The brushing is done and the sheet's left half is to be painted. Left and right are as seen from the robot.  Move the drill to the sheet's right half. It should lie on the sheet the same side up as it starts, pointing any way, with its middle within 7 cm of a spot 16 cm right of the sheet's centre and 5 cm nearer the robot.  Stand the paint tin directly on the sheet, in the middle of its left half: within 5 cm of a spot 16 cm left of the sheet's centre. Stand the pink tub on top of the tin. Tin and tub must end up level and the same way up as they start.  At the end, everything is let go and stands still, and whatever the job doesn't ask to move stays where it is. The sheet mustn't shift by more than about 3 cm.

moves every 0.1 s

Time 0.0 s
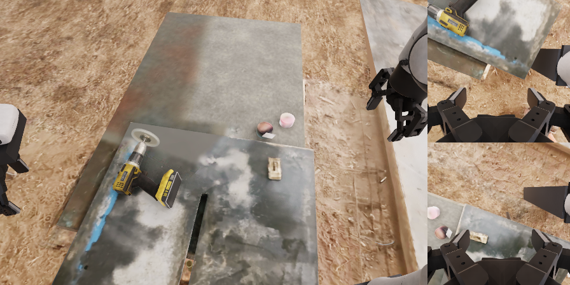C553 R593621352500600502516502401085e613539234 L405625315503600498521498402085e426539200

L506506506500503500485
L513512512500505500485
L521521519500509500488
L528528524500511500500
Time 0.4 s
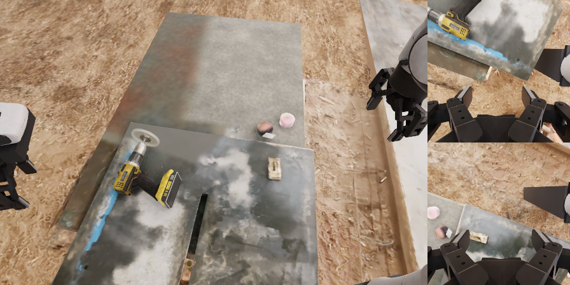C553 R593621352500600502516502401085e613539234 L408627318502600499517499401070e425538203

L531533526499512500500
L533535527499513499500
L533535527499513499500
L532534527499513499500
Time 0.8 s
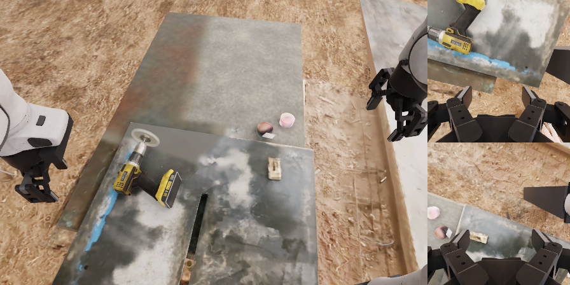C553 R593621352500600502516502401085e613539234 L417636325500600500505500400070e423534212

L532533528499513499500
L532532529499513499500
L532530530499513498500
L532531531499513498500
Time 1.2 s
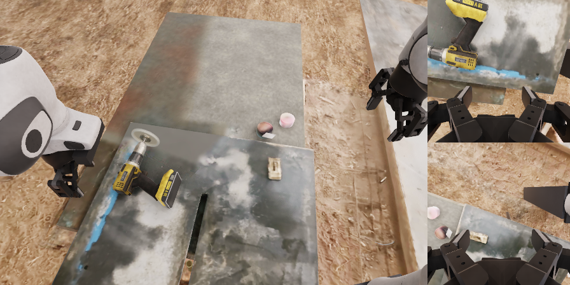C553 R593621352500600502516502401085e613539234 L425643331499600500494500400070e422532222

L533531531499513498500
L532532531499512499500
L533532531499512499500
L533533531499513499500
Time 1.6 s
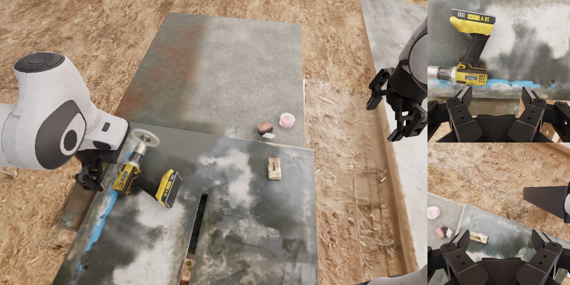C553 R593621352500600502516502401085e613539234 L435652340500600501481500402070e423531237

L531532530499513499500
L522525523499510499500
L518522521499509500500
L515519519499508500500
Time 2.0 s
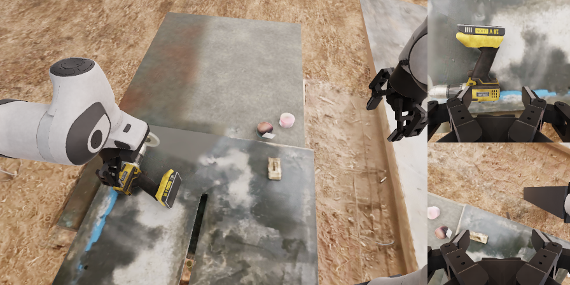C553 R593621352500600502516502401085e613539234 L443659346501600500472500404070e424532248

L514517518500508501500
L513516516500507501500
L511515514500507501500
L510513511499506500500
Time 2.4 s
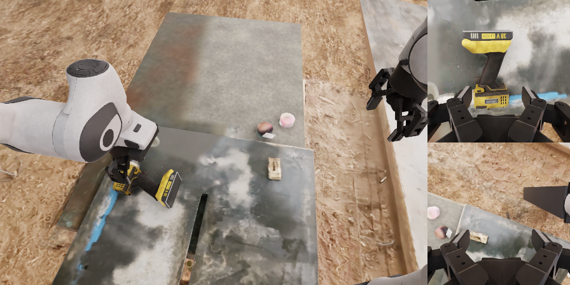C553 R593621352500600502516502401085e613539234 L446662350500600500467500405070e425533254

L508512510499505500500
L507511509500505500500
L507510509500505501500
L507510508500505501500
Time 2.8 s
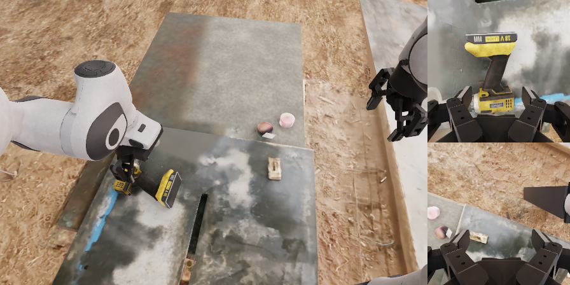C553 R593621352500600502516502401085e613539234 L448664351501600500465500406070e425534258

L506509507500504501500
L504507506500503500500
L503506504
L501505503
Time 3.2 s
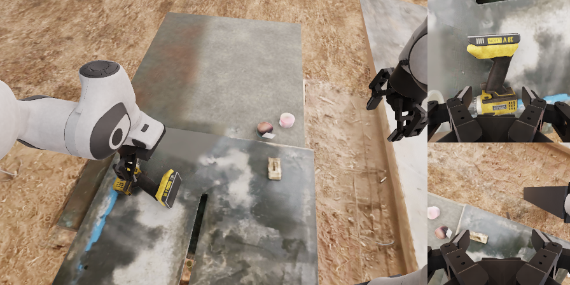C553 R593621352500600502516502401085e613539234 L449665353500600500463500407070e425534259

L501505502
L501504502
L501504502
L501503502
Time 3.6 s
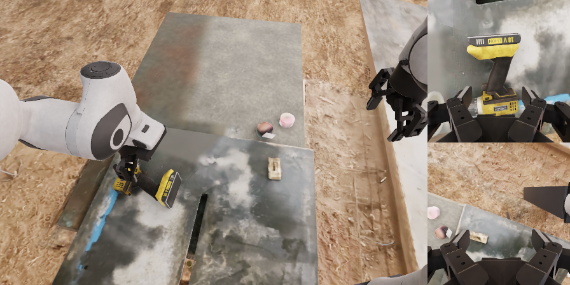C553 R593621352500600502516502401085e613539234 L450666353501600500462500407070e425535260

L500502501
hold
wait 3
L499508499
L499518498
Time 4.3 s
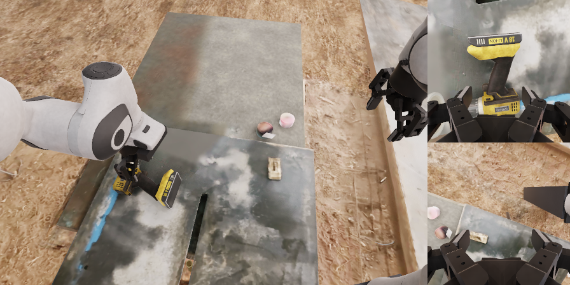C553 R593621352500600502516502401085e613539234 L450667353500600500461500408070e426535262

L500533498
L500545496499501500500
L500547495
L500548496
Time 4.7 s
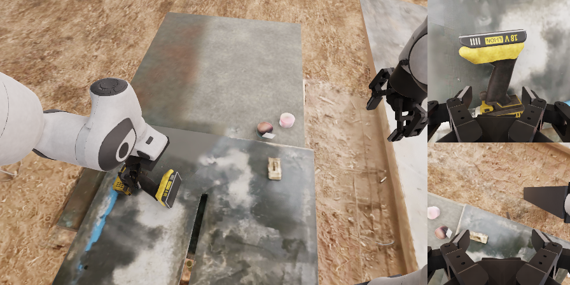C553 R593621352500600502516502401085e613539234 L450678353501600500459500409070e426538269

L499546497
L498538498
L497531499500497501500
L497521500501497501500
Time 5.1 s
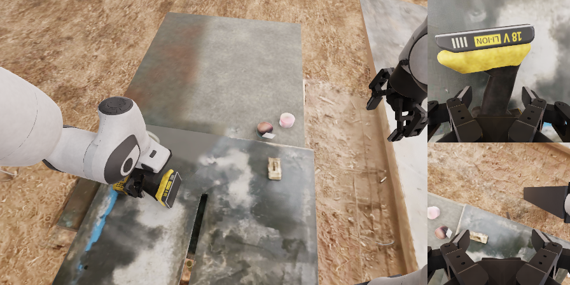C553 R593621352500600502516502401085e613539234 L450689352501600499458500409070e426542277

L498513501501497501500
L498507502501497501500
L499503502500497501500
L498501502500497502500
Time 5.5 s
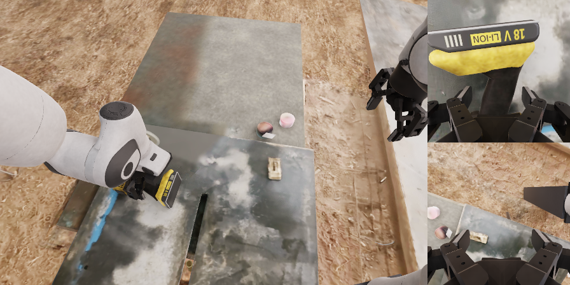C553 R593621352500600502516502401085e613539234 L450692352501600500458500409070e426544279

L498500501500497502500
L498501500500497502460
L499501499500497501460
L499501499500498501460
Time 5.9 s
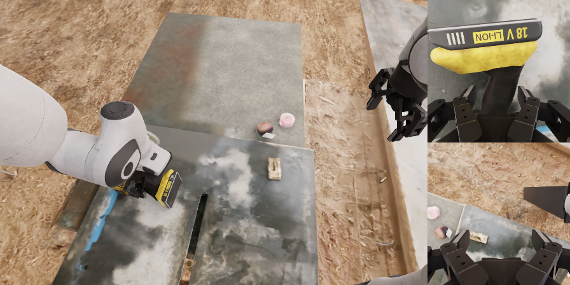C553 R593621352500600502516502401085e613539234 L450692353500600500460500408054e427544279

L500501499500499501460
L499500500500499500460
L500500499500500500460
L500500499499500500460
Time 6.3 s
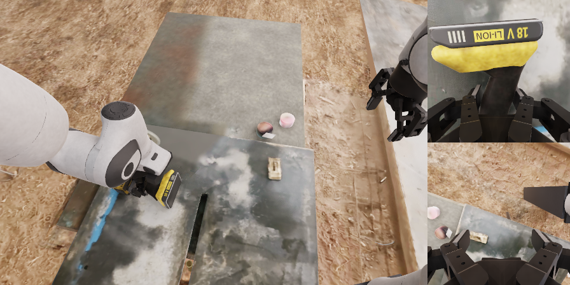C553 R593621352500600502516502401085e613539234 L450692353500600500461500408042e427544279

L500500499499500500460
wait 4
L500491499
L500481499
L500469499
L500457499
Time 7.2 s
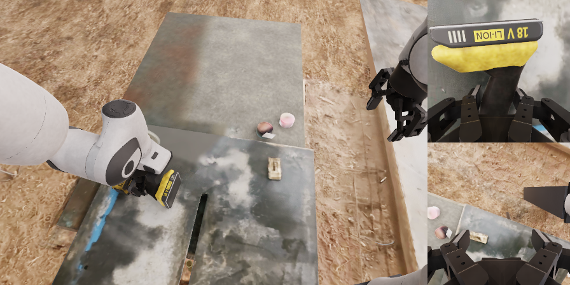C553 R593621352500600502516502401085e613539234 L450691352499600498461498408042e427543279

L500455499
L501455503503500499490
L502460506505501498490
L502465506505501498490
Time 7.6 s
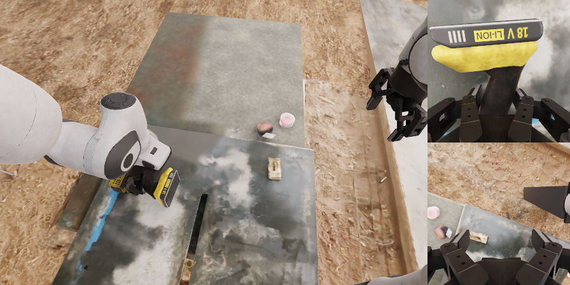C553 R593621352500600502516502401085e613539234 L449687351498600496462496408042e427542276

L502470505504501498490
L502473504504501498490
L502473504504501498490
L502473505505501498490
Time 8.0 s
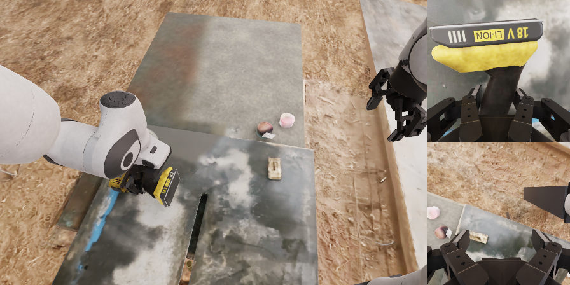C553 R593621352500600502516502401085e613539234 L450686351499600496462496408042e427541275

L501474505505502498490
L500477505504501499490
L500482504503501499490
L500489503
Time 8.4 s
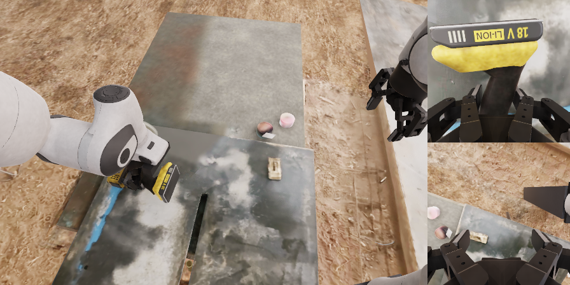C553 R593621352500600502516502401085e613539234 L450680352500600499461499408042e426539270

L500496502
hold
L501504501
L501504502
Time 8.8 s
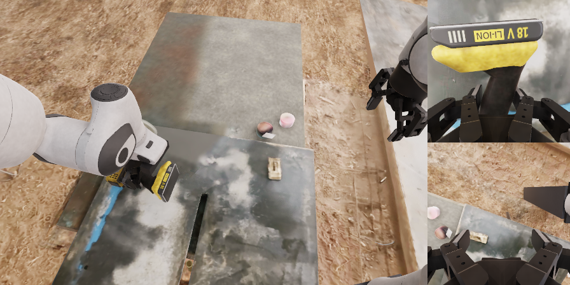C553 R593621352500600502516502401085e613539234 L449679352500600500460500408042e426538269

L501503503
L501503504
L501503504
L501503504
L501502504
L501501504
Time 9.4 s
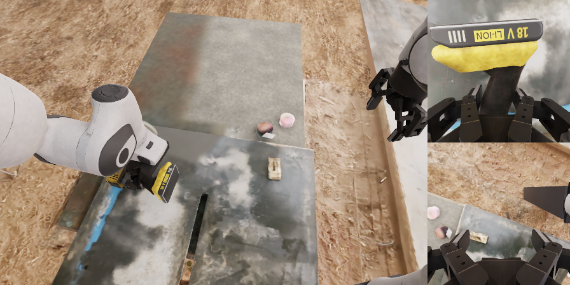C553 R593621352500600502516502401085e613539234 L450679352500600499460499408042e426538270

L501500504
L501500503
hold
hold
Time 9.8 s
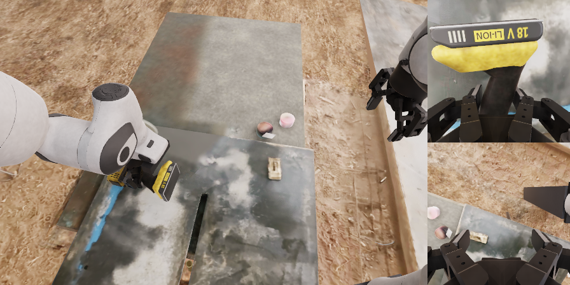C553 R593621352500600502516502401085e613539234 L450679353500600499460500408042e426539270

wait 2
L509500494
L518500488
L530500481
L539500474
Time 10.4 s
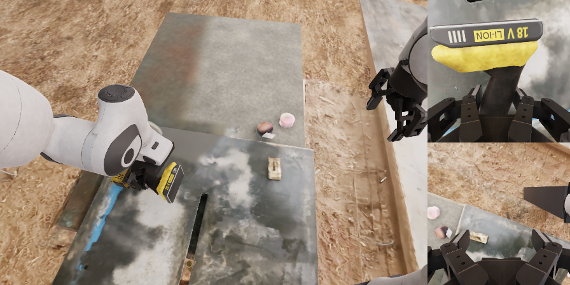C553 R593621352500600502516502401085e613539234 L454680351501600499459499409042e427539270

L542499470
L543497468
L541496468502497501490
L538494469502497501490
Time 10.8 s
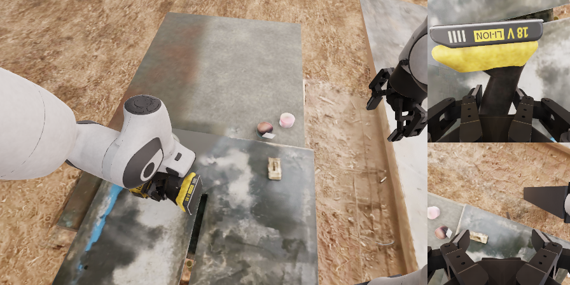C553 R593621352500600502516502401085e613539234 L468681343501600498459498409042e430538269

L537493469502497501490
L536493469502497501490
L535493470503498501490
L535493470503498501490
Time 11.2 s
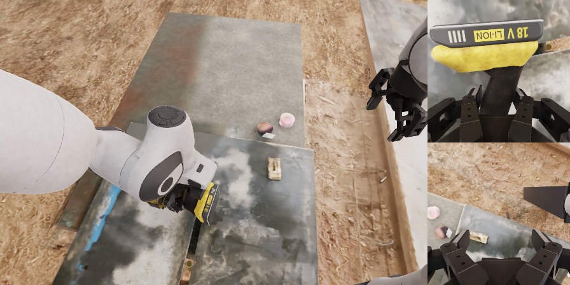C553 R593621352500600502516502401085e613539234 L481681335501600498459498409042e434538266

L536493469503498502490
L535494470502498502490
L535494471503498502490
L534494471503498502490
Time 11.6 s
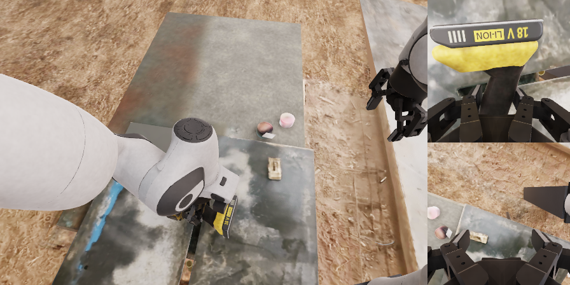C553 R593621352500600502516502401085e613539234 L493680326502600497459498409042e437538264

L533494473503498502490
L534495474503498502490
L536495475503499502490
L537495477502499502490
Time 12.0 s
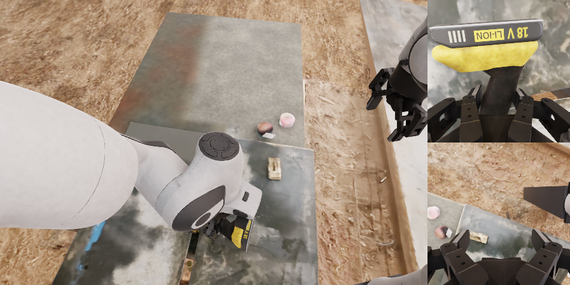C553 R593621352500600502516502401085e613539234 L504680317502600498459499409042e440538263

L539496477502499502490
L539498477502498502490
L538501477501498503490
L538507477501498503490
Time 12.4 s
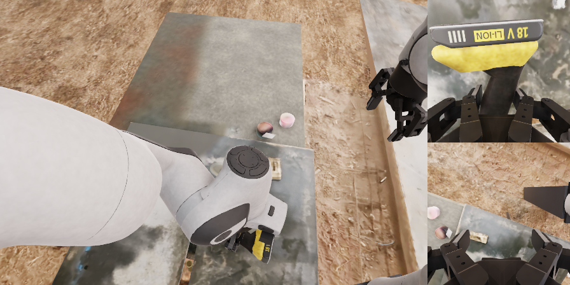C553 R593621352500600502516502401085e613539234 L516679310502600499460500409042e443539262

L535512479501499503490
L532514481500499503490
L525514486
L517516492501498502490
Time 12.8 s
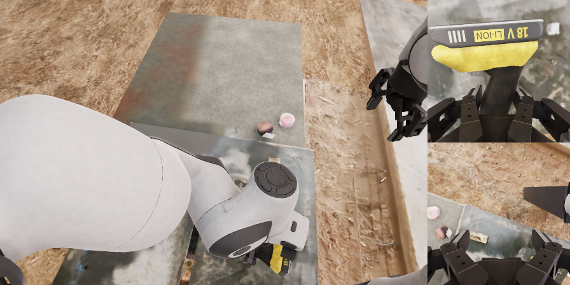C553 R593621352500600502516502401085e613539234 L525682303502600498459499409042e448541264

L509517497501498502490
L505518499502498502490
L503517501502499502490
L503515501502499502490
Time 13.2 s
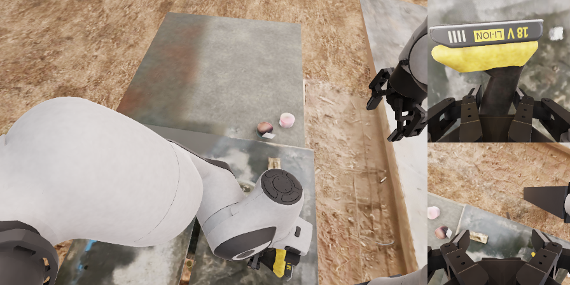C553 R593621352500600502516502401085e613539234 L527686302501600498460498408042e451544268

L503511501
L503510501503499501490
L502510501503499501490
L501511501503499501490
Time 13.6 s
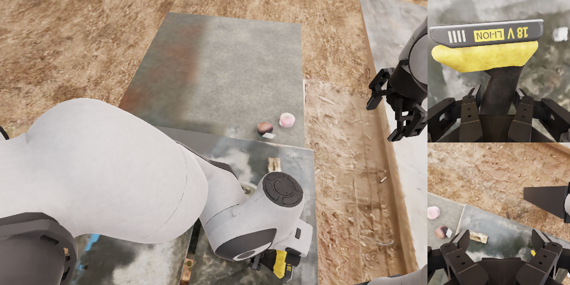C553 R593621352500600502516502401085e613539234 L528689302500600497460498408042e452545269

L500510500503499501490
L500508500
L500505500
L500503501
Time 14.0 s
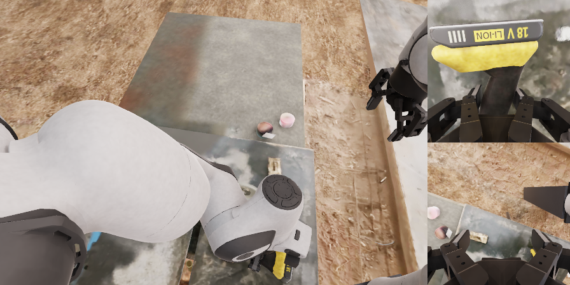C553 R593621352500600502516502401085e613539234 L528691302500600498460498408042e453546270

L500502501
hold
hold
hold
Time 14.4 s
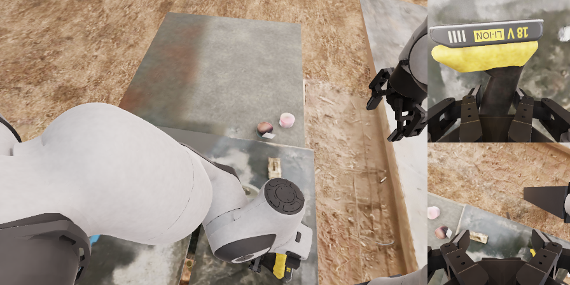C553 R593621352500600502516502401085e613539234 L528691302500600500461500408042e454546270

hold
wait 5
L500498499
L500497499
L500497499500500500528
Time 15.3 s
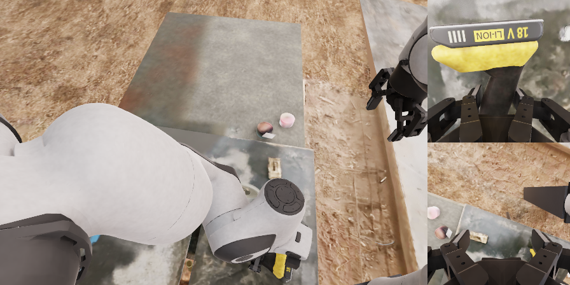C553 R593621352500600502516502401085e613539234 L528691302500600500461500408042e454546269

L500497499500500500528
L500497499500500500528
L498499498499500500522
L495505495498500501514
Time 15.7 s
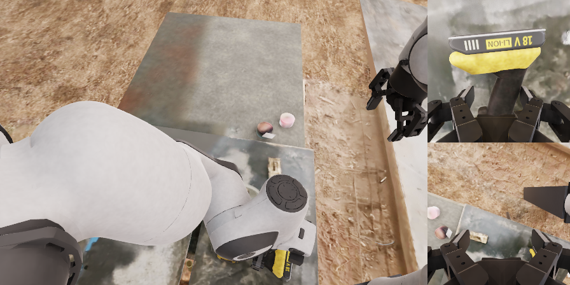C553 R593621352500600502516502401085e613539234 L530688304502600502461503408064e453545268

L492510492497500502506
L492512491497500502500
L493511492497500502500
L495508494
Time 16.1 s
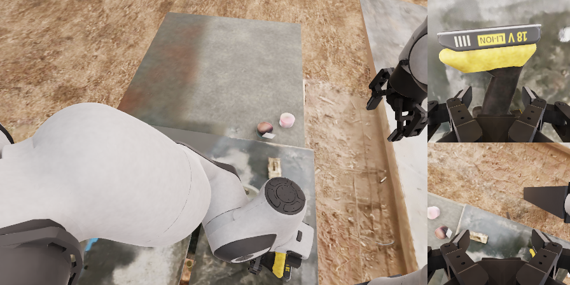C553 R593621352500600502516502401085e613539234 L528690303500600501461501408070e453545269

L498505497
hold
hold
L501498501
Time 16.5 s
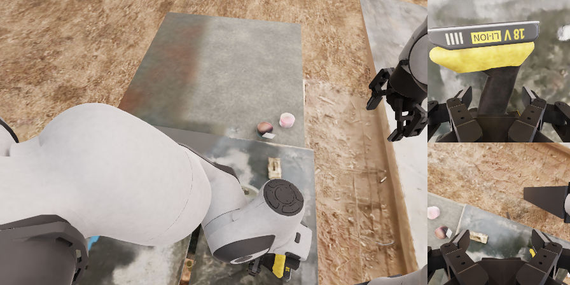C553 R593621352500600502516502401085e613539234 L527691302500600500461500408070e454546269

R495507507500496500491 L502488501
R490514513500491500491 L502477501
R483523522500486500494 L501463502
R478531528499482500500 L500452502
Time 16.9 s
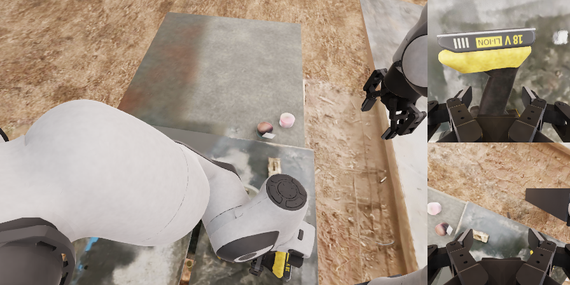C553 R591624355500600503524503403076e613538237 L528687302500600499462499408070e452544267

R475535532498480500500 L497445502
R475537535498479499500 L496442502
R475536537498479499500 L490444501
R475534538498479500500 L485446501
